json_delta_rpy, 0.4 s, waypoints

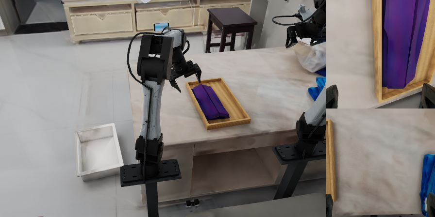R 275 -338 299, 48 0 -88, -1 -100 0, 98. L 333 80 118, -1 -38 -93, 6 -92 38, 88. Camera -625 332 789, 77 -11 -63, -15 -99 -1

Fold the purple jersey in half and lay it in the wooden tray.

{"right": {"position": {"x": 0.1, "y": 0.0, "z": 0.2}}, "left": {"position": {"x": 6.6, "y": -0.2, "z": 1.3}, "rotation": {"roll": -0.1, "pitch": -0.7, "yaw": 0.1}, "grip": 0.90}}
